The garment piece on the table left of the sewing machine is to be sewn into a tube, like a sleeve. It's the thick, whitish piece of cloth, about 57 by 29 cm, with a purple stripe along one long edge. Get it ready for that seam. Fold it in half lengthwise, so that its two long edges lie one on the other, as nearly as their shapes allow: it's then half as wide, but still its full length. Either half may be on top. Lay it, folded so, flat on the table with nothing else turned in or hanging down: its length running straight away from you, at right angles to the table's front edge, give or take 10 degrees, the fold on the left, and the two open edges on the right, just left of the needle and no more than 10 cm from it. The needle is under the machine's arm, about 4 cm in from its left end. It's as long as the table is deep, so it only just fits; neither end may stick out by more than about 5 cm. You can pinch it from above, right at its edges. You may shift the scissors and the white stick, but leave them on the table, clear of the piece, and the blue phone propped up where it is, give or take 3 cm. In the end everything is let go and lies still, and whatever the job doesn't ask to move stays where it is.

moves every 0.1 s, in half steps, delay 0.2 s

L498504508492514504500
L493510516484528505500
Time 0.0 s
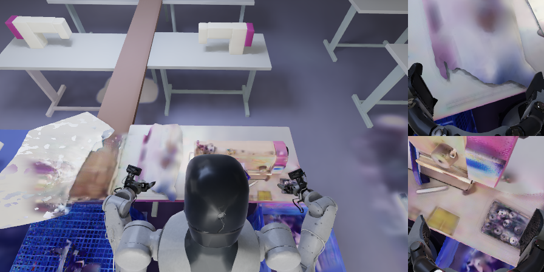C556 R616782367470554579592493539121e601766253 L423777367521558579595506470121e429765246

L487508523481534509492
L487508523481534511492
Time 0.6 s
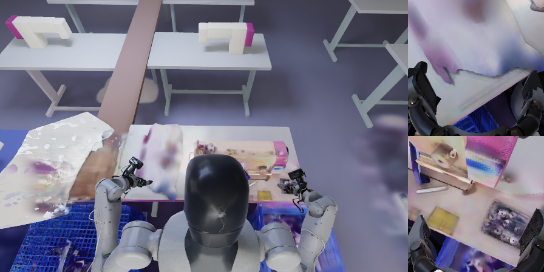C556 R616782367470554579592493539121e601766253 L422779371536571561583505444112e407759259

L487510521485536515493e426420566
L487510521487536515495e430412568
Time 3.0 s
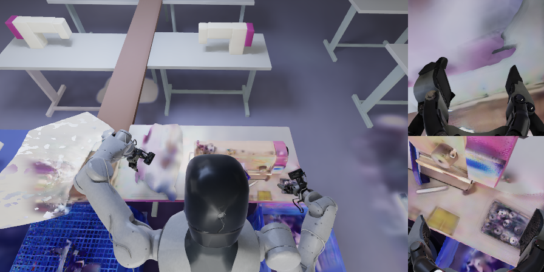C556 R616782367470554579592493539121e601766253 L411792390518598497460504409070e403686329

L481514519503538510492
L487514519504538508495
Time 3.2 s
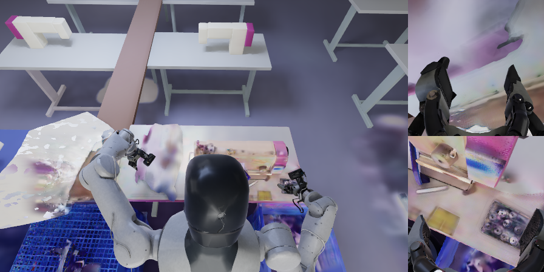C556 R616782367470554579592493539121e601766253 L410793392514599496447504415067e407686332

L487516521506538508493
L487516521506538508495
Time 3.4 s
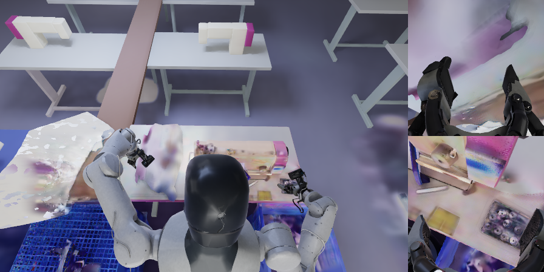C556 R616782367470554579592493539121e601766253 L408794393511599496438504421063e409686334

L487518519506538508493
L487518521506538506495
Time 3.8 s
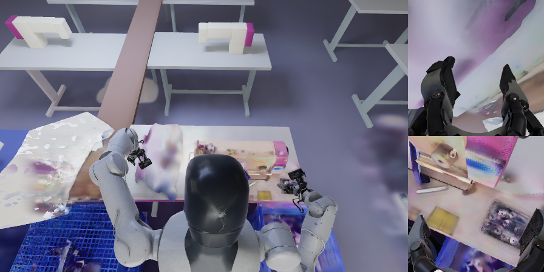C556 R616782367470554579592493539121e601766253 L405797398505600499417503445055e413689337

L487524521506538504494
L487526523506538504500
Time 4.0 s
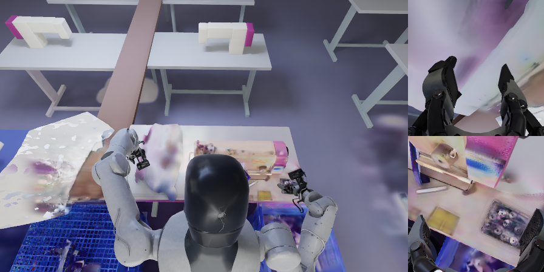C556 R616782367470554579592493539121e601766253 L404799401503600501410503457051e414692338

L489528523506538504494
L489526521504532504500
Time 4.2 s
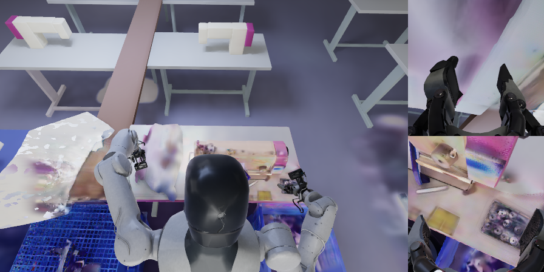C556 R616782367470554579592493539121e601766253 L402801403503600503405503470047e415694339

L491520516502524502500
L493518512502518500500
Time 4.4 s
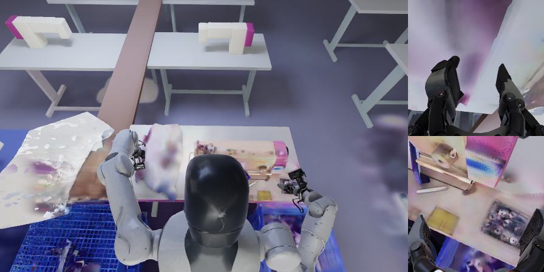C556 R616782367470554579592493539121e601766253 L401804406502600504402503483044e417698340

L493516510502514500500
L496514508500512502500
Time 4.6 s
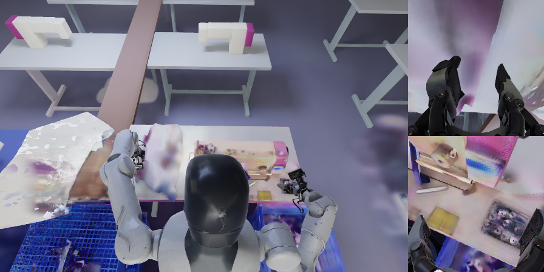C556 R616782367470554579592493539121e601766253 L400806407502600505400503491043e417701340

L498512508500510502500
L500512508500510500500
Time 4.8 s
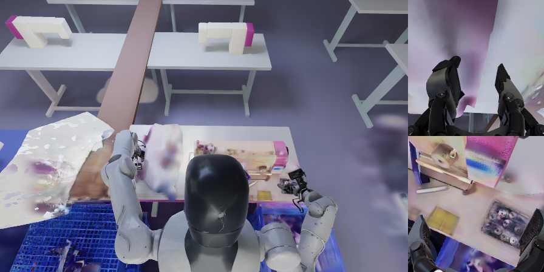C556 R616782367470554579592493539121e601766253 L399807408502600506400502496043e418703340

L500512506500510500500
L500512508502510500500
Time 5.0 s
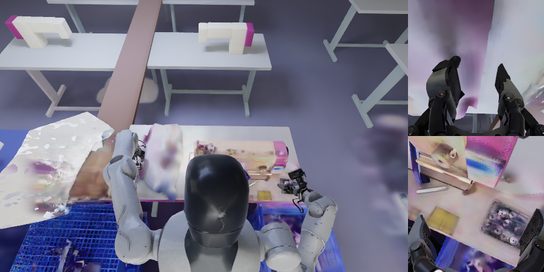C556 R616782367470554579592493539121e601766253 L399808409502600506400502499043e419706341

L502508504500508500500
hold
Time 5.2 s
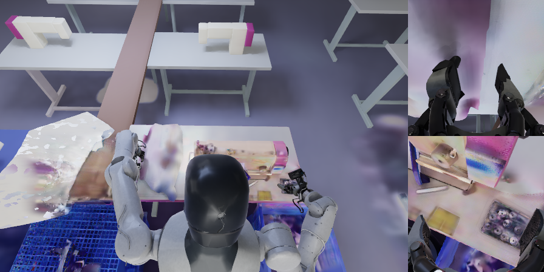C556 R616782367470554579592493539121e601766253 L399809410502600506400502503043e419708341

hold
hold
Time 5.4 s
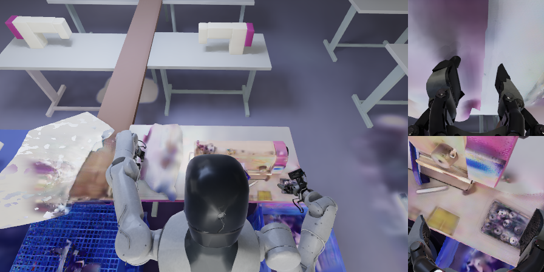C556 R616782367470554579592493539121e601766253 L398810410502600506400502505043e419709341

hold
L500504500
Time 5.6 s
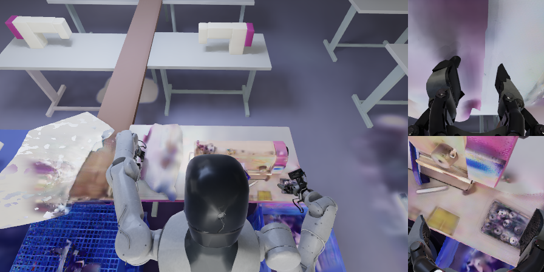C556 R616782367470554579592493539121e601766253 L399810410502600506400502505043e420709341

L496508500
L494510500
L496512500
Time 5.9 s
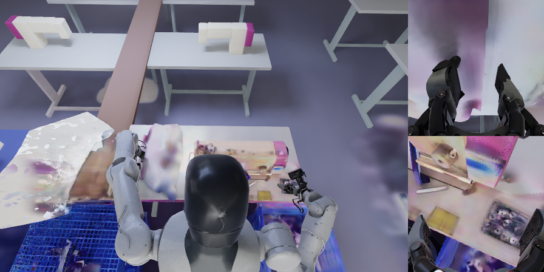C556 R616782367470554579592493539121e601766253 L398810410502600506400502505043e420710341

L500512500
L502514500
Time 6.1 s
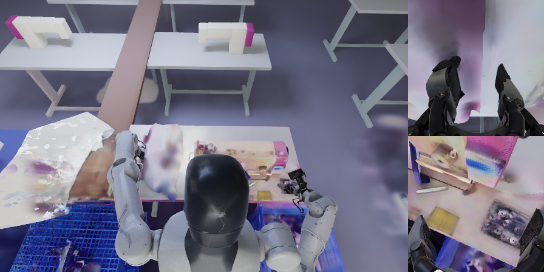C556 R616782367470554579592493539121e601766253 L398811410502600506400502505043e420712340

L502510500
L500510500
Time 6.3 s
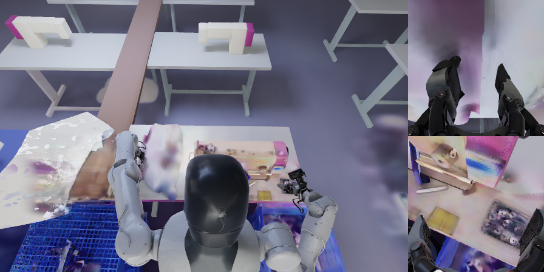C556 R616782367470554579592493539121e601766253 L398813410502600506400502505043e420714340

L500510500
L502514500e502512498
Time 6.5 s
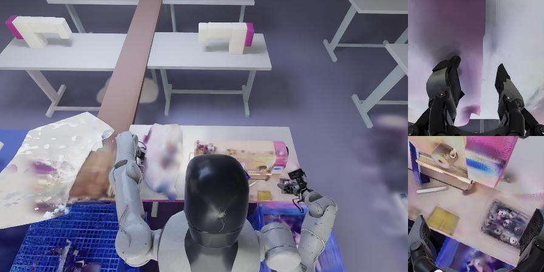C556 R616782367470554579592493539121e601766253 L398813410502600506400502505043e421715340

L502510500
L502512498e500506498
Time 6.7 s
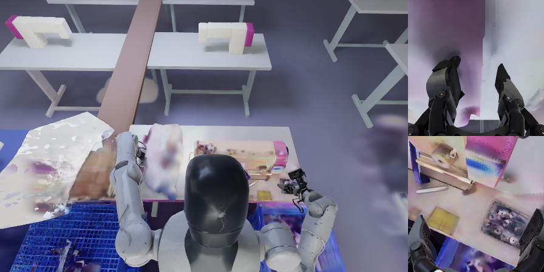C556 R616782367470554579592493539121e601766253 L398814410502600506400502505043e421717340

L500500500
L500500500
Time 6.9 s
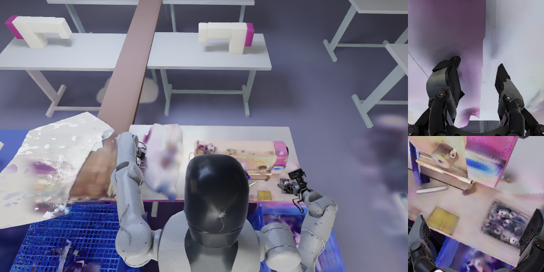C556 R616782367470554579592493539121e601766253 L398815411502600506400502505043e421719340

hold
hold
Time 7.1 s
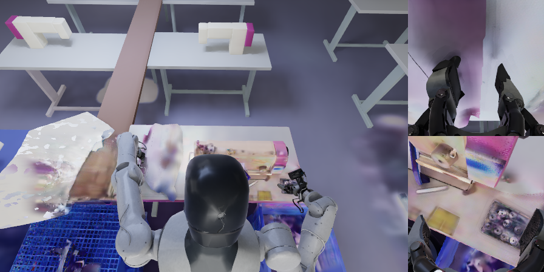C556 R616782367470554579592493539121e601766253 L397815411502600506400502505043e422719340

hold
L500502500500500500460
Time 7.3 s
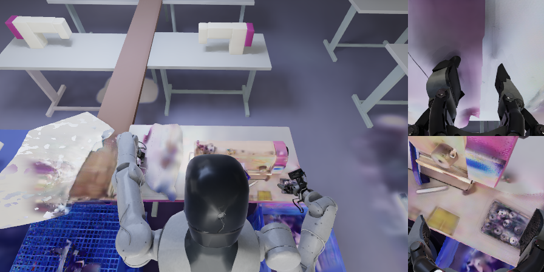C556 R616782367470554579592493539121e601766253 L397815411502600506400502505043e422720339

L500502500500500500460
L498502498500500500470e498492502
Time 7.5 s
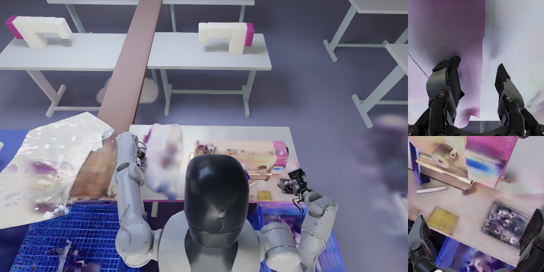C556 R616782367470554579592493539121e601766253 L397815411502600506400502505043e422720339

L500502498500500500490e496490502
L498500498500500502492
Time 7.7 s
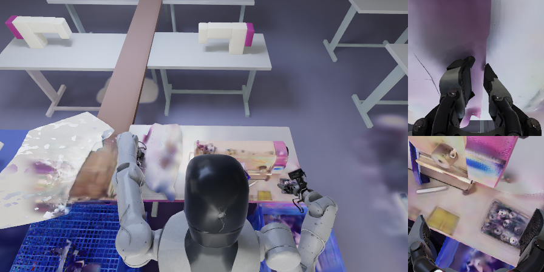C556 R616782367470554579592493539121e601766253 L398815411502600506400502505010e422720339

L500500500500498500492
L498500500500500500492
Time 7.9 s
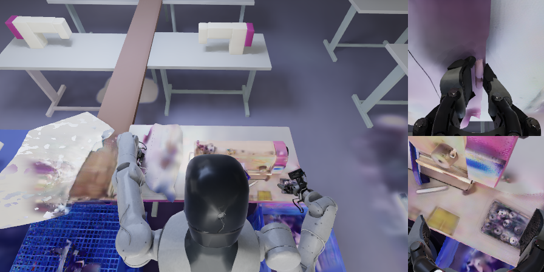C556 R616782367470554579592493539121e601766253 L398815411502600506400502506009e422720340

hold
hold
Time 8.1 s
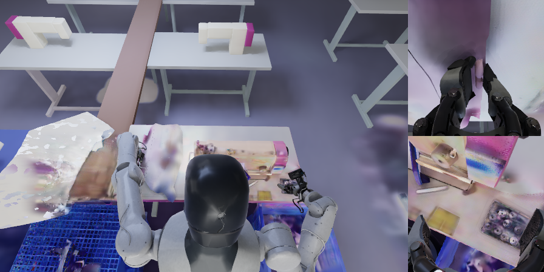C556 R616782367470554579592493539121e601766253 L398815410502600506400502505009e422720340

hold
L502502500
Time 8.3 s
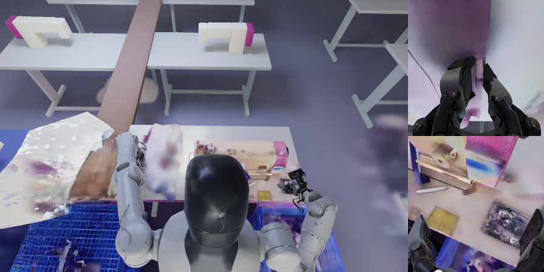C556 R616782367470554579592493539121e601766253 L397815410502600506400502505009e422720339

L500500500
hold
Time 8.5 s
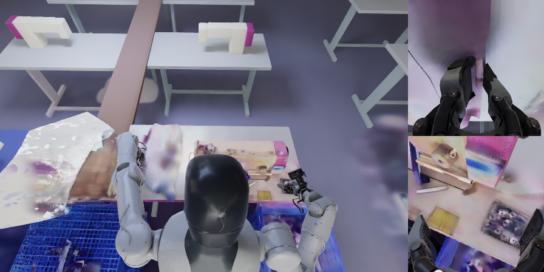C556 R616782367470554579592493539121e601766253 L397815410502600506400502505009e422720339

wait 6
L502474498
L506448498
L508412494
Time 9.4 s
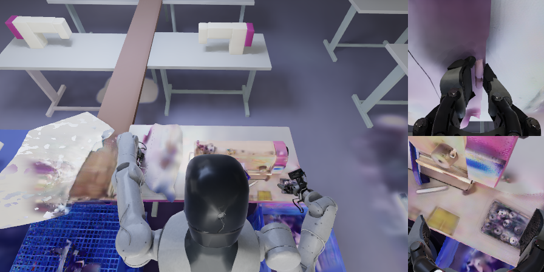C556 R616782367470554579592493539121e601766253 L398815410502600506400501506009e421718340

L508396492
L511388487
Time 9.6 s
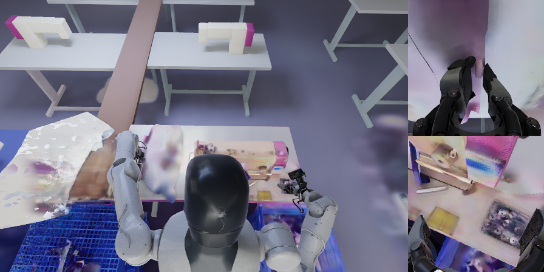C556 R616782367470554579592493539121e601766253 L399810409502600505400501506009e419708340

L513390485
L517404485
